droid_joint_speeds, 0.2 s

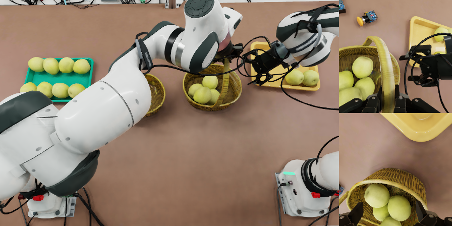R joints 3 4 11 -143 57 137 23, 429 -304 120, -6 58 -81, -83 -48 -28, 88. L joints 82 -45 -128 -80 -49 132 -37, 406 -193 272, 19 -42 -89, -4 -91 42, 21. Camera -53 20 938, 35 1 -94, -1 -100 -1

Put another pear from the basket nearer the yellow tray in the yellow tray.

[0.10, 0.11, 0.15, 0.05, 0.41, 0.08, -0.54, 0.00, 0.00, 0.00, 0.00, 0.00, 0.00, 0.00, 0.00, 1.00]
